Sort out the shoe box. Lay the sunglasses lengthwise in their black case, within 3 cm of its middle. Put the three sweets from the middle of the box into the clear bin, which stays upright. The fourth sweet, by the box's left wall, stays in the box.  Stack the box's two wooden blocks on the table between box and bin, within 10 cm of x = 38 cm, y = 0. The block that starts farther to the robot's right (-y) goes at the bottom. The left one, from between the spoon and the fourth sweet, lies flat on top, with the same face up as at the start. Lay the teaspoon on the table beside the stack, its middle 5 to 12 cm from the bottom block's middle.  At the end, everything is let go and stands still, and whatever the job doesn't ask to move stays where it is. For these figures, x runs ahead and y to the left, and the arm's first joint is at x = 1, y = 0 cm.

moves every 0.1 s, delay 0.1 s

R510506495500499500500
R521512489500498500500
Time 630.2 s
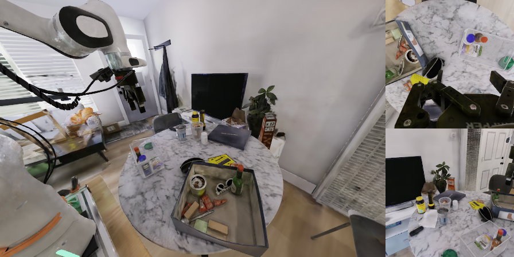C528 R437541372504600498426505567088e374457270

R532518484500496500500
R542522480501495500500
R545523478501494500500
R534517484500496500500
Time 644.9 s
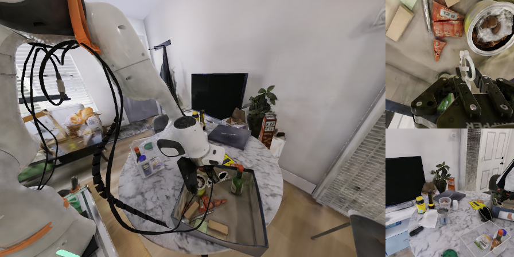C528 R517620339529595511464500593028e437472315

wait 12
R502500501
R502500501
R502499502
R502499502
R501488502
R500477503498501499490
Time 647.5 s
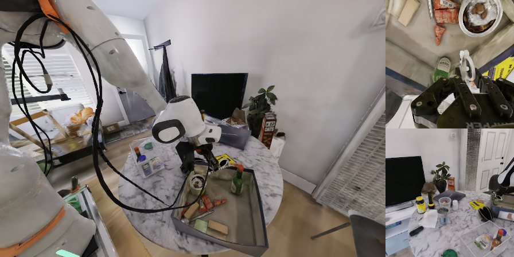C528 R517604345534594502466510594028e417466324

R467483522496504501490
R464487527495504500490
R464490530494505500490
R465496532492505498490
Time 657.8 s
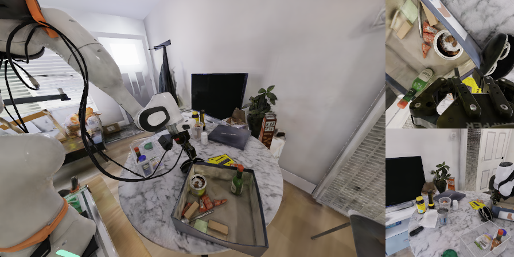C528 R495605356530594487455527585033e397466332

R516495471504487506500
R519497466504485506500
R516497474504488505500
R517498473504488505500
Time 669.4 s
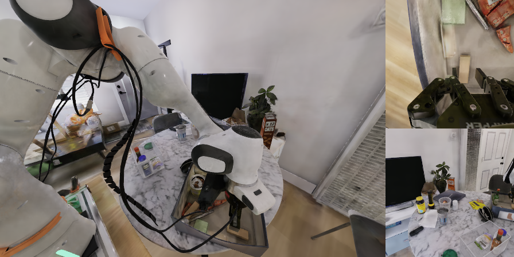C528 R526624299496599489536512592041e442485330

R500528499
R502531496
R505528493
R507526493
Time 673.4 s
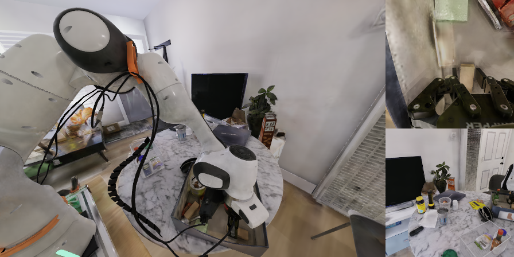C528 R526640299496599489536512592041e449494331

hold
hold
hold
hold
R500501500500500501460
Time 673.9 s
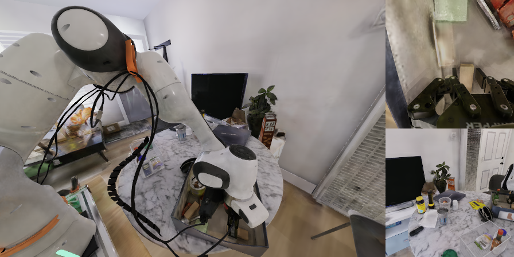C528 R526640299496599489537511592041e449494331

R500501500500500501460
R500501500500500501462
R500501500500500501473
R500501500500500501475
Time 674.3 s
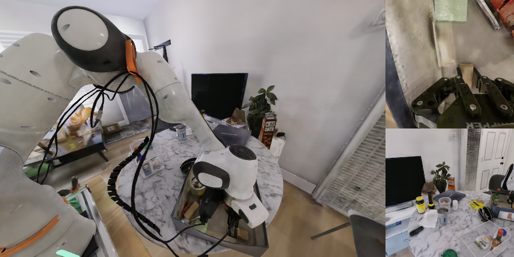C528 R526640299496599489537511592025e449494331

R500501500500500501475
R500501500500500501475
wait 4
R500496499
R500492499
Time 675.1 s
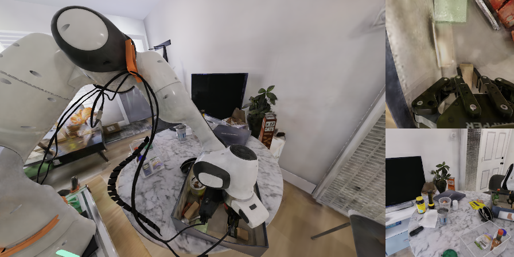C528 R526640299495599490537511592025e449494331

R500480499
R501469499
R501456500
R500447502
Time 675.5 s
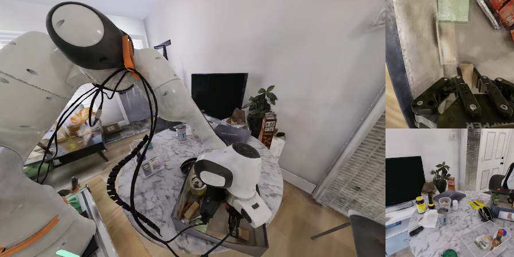C528 R527636298494599489535512593025e448492330

R496458503
R493472504
R491487503
R491495501
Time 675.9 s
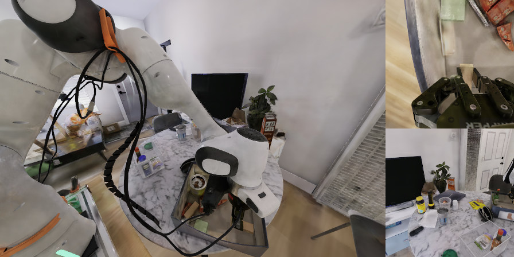C528 R528625299495599490535511593025e444486329

R493498500
R496497500
R500496500
R503496500
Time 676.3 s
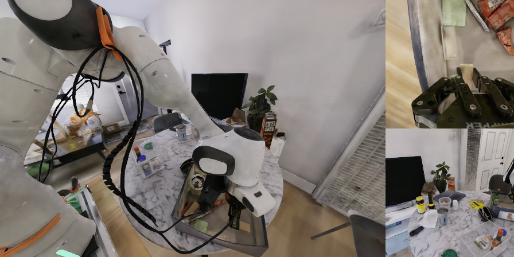C528 R525625299493599489536512592025e442484329

R503497499
R503498499
R502500499
hold
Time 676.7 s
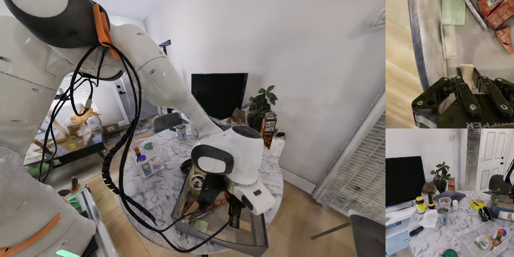C528 R526624299495599489537512592025e442484329

hold
hold
R499490501500497500490
R498478502500494500490
R490461508500489500490
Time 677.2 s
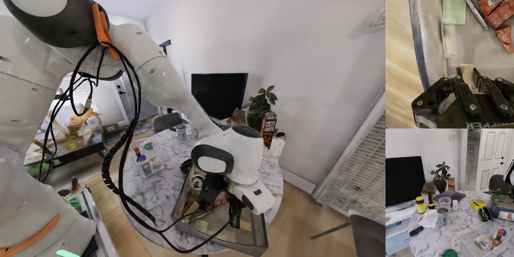C528 R526623299495599488535512593025e441483328

R481448515501485500490
R466446526502481501490
R452448535503478501490
R446461537504478502490
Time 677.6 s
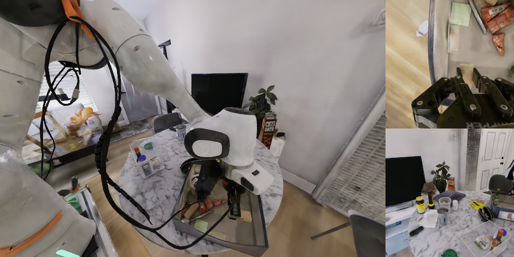C528 R524610301499599484521516596025e432474326

R446472537505480502490
R451480533505483501490
R455485530504483501490
R457488530504483500490
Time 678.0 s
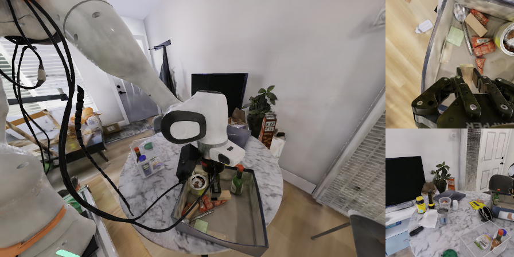C528 R509602311500599485500515599025e419463316

R461490529504484500490
R461493531505484500490
R461495532505484501490
R465496529505485501490
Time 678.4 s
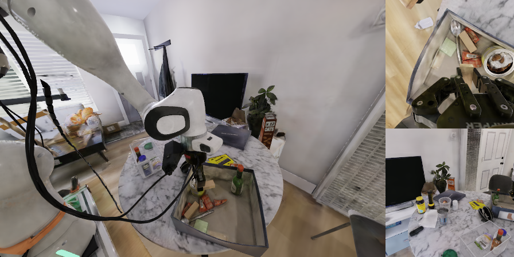C528 R497601319503599484481517597025e413457303

R465498529505485501490
R466499529505485500490
R470500527504486500490
R470503527502485500490
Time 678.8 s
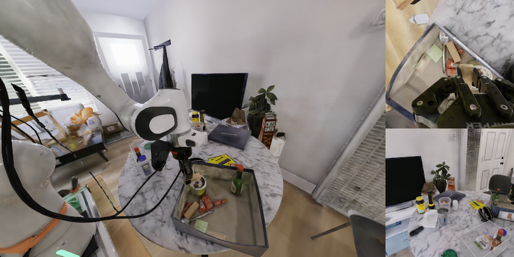C528 R485601328504599487464513592025e412455290

R471506525501485500490
R474507521500486499490
R473511521500485499490
R473514521499484499490
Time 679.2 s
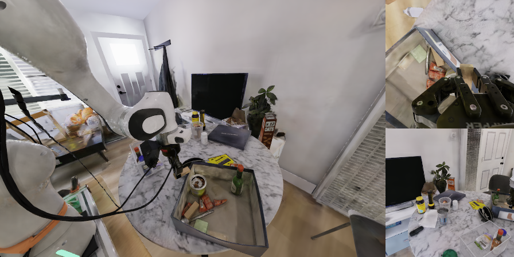C528 R474604336506599490449511585025e411455288

R474515521499485500490
R476519520498484499490
R479524518497483499490
R480527517497483498490
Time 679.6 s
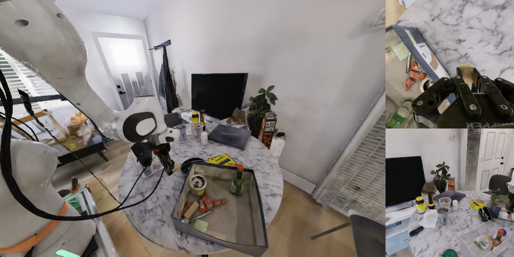C528 R463608345507600494435509576025e411455292

R483533515496484498490
R486538514496484498490
R489542513495484497490
R496548508495485496490
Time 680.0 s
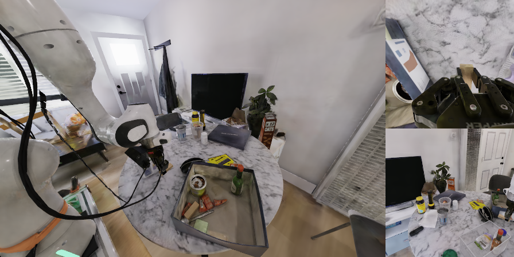C528 R453615352506600497424507564025e408457306

R501549503495486496490
R506547499495489498490
R509541499496491499490
R512535501497494499490
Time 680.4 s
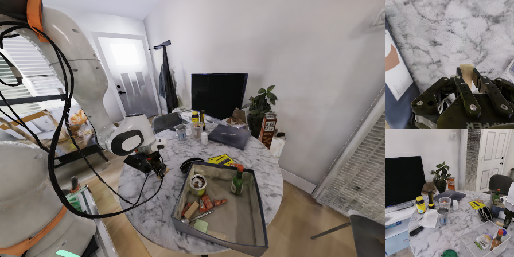C528 R448627354510599496415510552025e407462324

R513530501498496499490
R512527501
R512524500
R511522500
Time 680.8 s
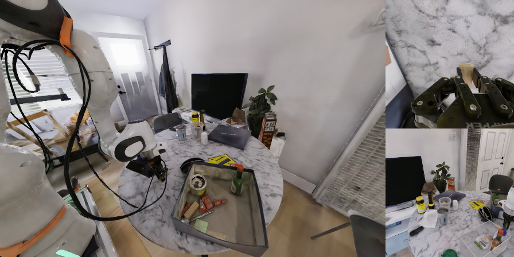C528 R448633355510599496413511548025e411467331

R511521499
R511520499498499500490
R510520499
R510518499
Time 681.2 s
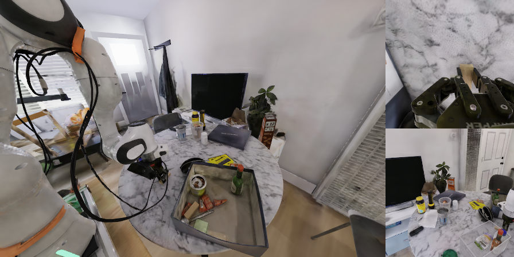C528 R448636355511599496413511547025e413470334

R510515499
R510512498
R510510498
R510509498
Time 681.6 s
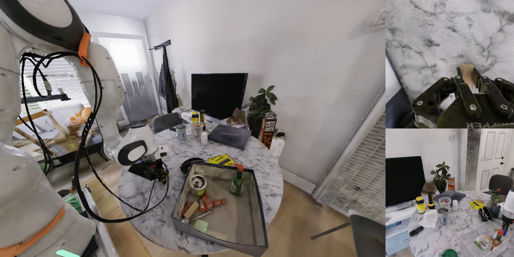C528 R448638355511599496412511547025e415472336

R509509498
R506507499
R502505500
hold
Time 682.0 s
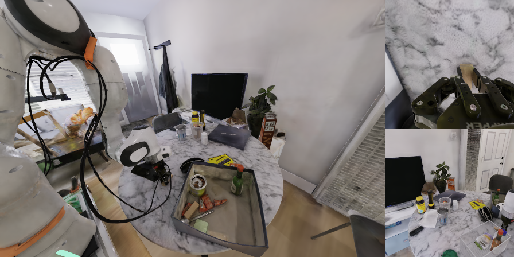C528 R451640354511599495412512547025e416474337

hold
hold
R499501500499500500518
R499501500499500500518
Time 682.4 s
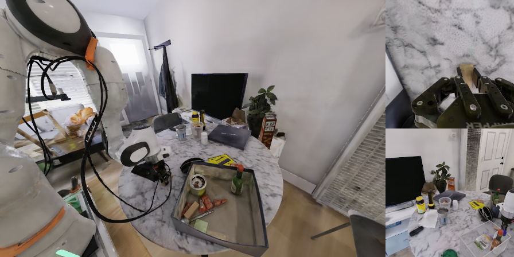C528 R451640355511599495412512547025e416474338

R499501500499500500518
R498500500499500500510
R498498500
R500500500
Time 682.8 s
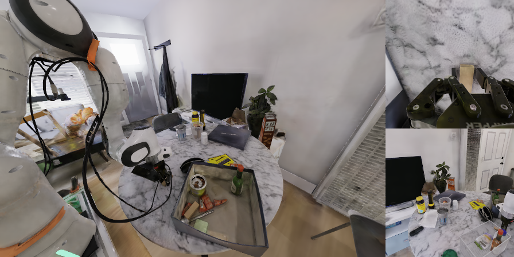C528 R451641355511599495412512547043e416474338

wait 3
R500488500
R500475499
R503454498500504501500
R505434496501508501500
R513421491503513503500
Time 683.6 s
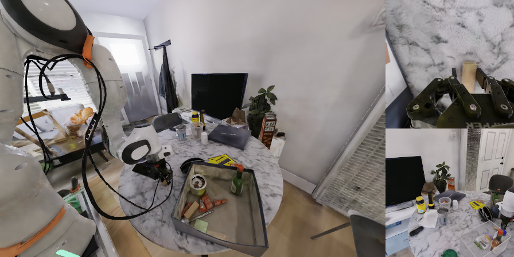C528 R454637355512599493413514548043e414472335

R515418486504518504500
R519428478505521507500
R525441472506523508500
R528458471506521507500
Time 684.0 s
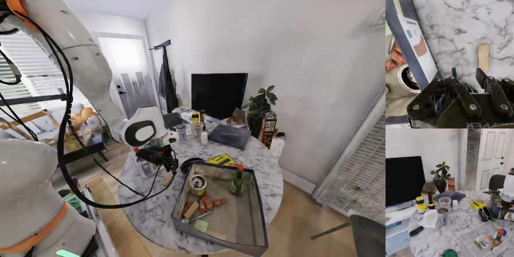C528 R466616352512599491422515561043e407460317

R531470475505519506500
R532479479503517504500
R522487485502512503500
R524492486501511503500
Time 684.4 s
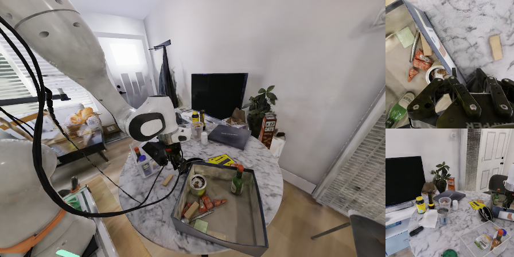C528 R477607344507600495435508575043e410456303

R528495483501512503500
R537497478501514503500
R531499480500510502500
R533502479499510502500
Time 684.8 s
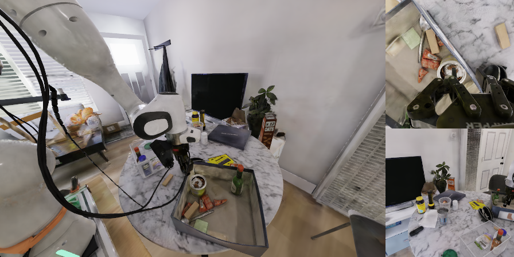C528 R485605341504600497445504583043e411457305

R534506480499511502500
R539508479500513502500
R532507482499510502500
R533511481499510502500
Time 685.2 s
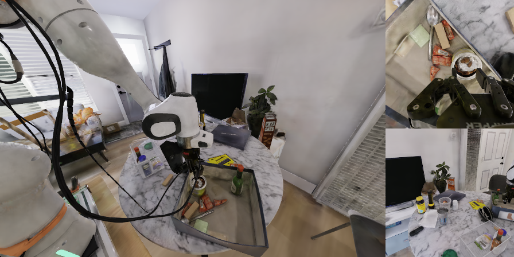C528 R496606336503600499455503589043e414460313

R534514482499511502500
R538517481500512502500
R531514484500509502500
R530519484500509502500
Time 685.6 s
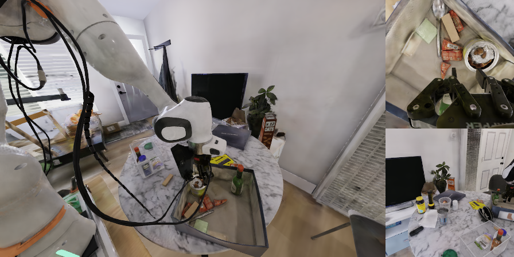C528 R505610331502600499465502594043e419465320

R528522486500509502500
R527523488501509502500
R525522488500508502500
R520521490500507502500
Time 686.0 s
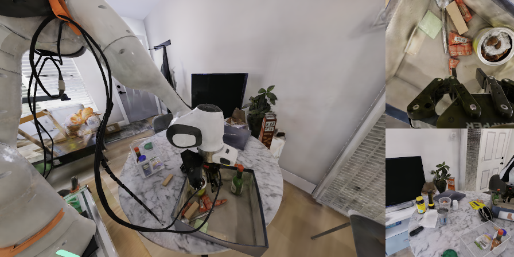C528 R513616327501600499473501596043e427471326

R515518493500505501500
R510515495501504501500
R507511496501503501500
R507508496501503501500
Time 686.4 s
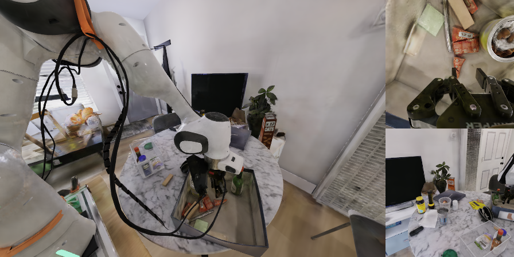C528 R516622326500600499478501598043e432476329

R507507496501503500500
R507506496501503500500
R507506496501503500500
R506504495
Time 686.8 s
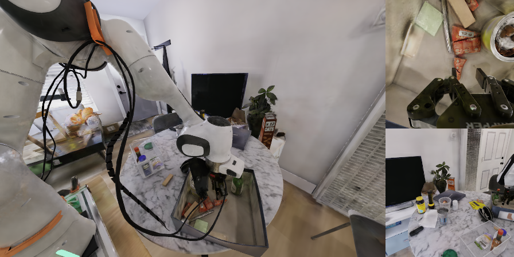C528 R517625326499600499480501598043e434478330

R506501495
R505499496
R504497496
R504496497
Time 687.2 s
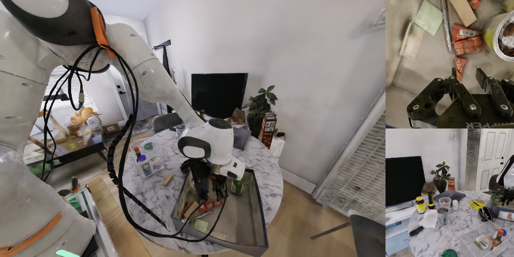C528 R518627325499600499481501598043e435480331

R504496496
R503496497
R502497498
R500497499
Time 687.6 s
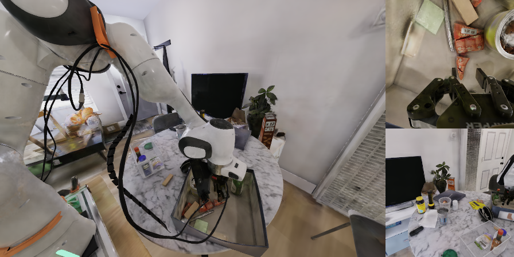C528 R519626324499600499482501598043e436480330

R499497501
R498497502
R498497502
R498498501
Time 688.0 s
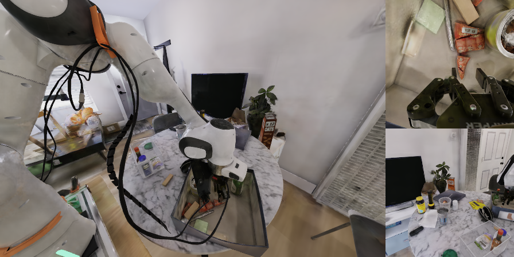C528 R519626324500600500482500598043e436480330

R498498500
R498499499
R498500498
R497500498
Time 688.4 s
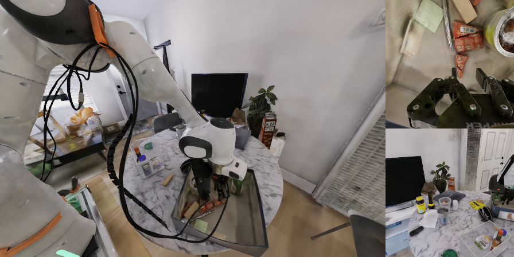C528 R519626325500600500482500598043e436479330

R497500498
R498500498
R499500498
hold
hold
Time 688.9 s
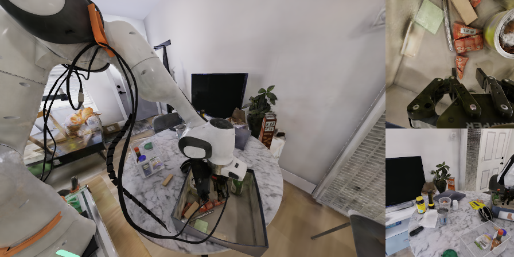C528 R518626325499600500482500598043e436479330

hold
hold
R500510499
R500520499500499500500
R501528499
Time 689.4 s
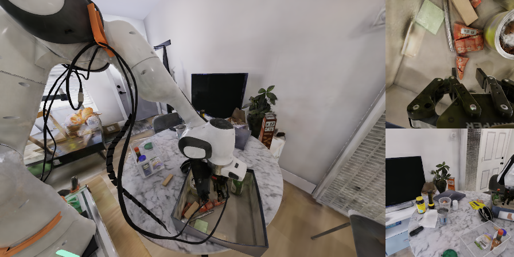C528 R518626325499600500482500598043e436479329

R502532498
R504531498
R506530500
R508527502
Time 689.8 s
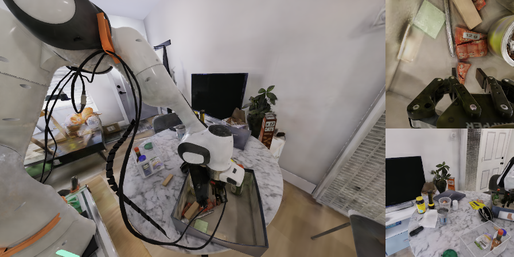C528 R516632324498600500481500598043e439481329

R509523503
R510521502
R510520502
R510518501
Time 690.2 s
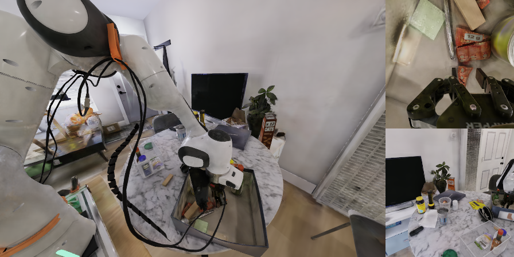C528 R516636324498600500480500598043e441484330

R509518501
R509516501
R508515502
R508515502
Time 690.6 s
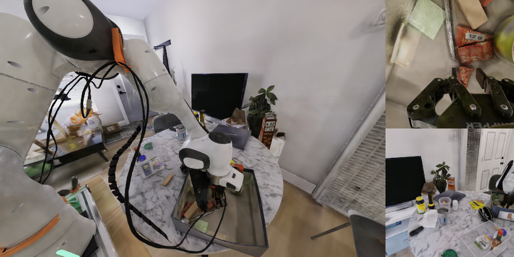C528 R516638324499600500480500598043e442485330

R508514502
R508514501
R508514501
R508514501
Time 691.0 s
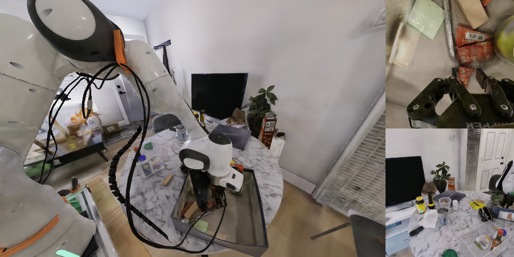C528 R517638324499600500480500598043e442486330

R508513501
R508512501
R508512501
R507512502
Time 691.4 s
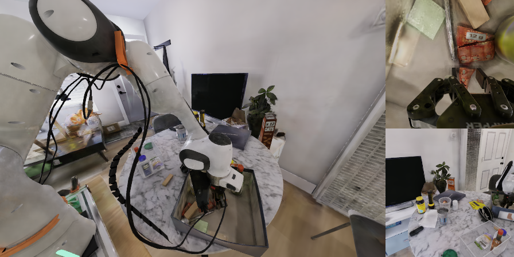C528 R517639324499600500480500598043e443486331

R506511501
R505509500
R503505500
R501502500
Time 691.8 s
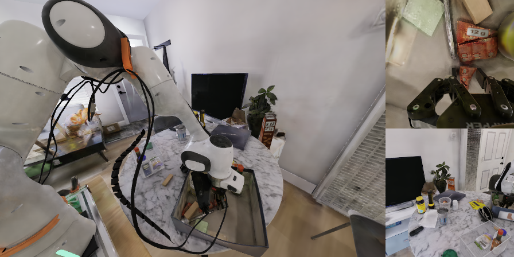C528 R518641324500600500481500598043e444489332

R499502499
R499502499
R499502499
R499502499500500500460
R498502499500500500460
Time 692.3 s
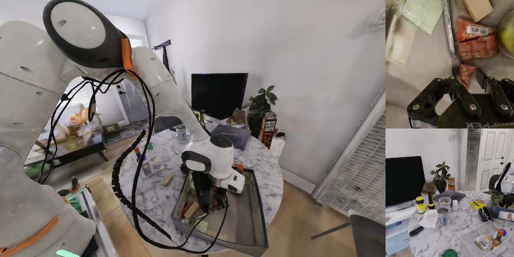C528 R519641325500600500481500598041e444489332

R497503499500500500460
R495504500500500501471
R494504501500500501476
R494504501499500501476
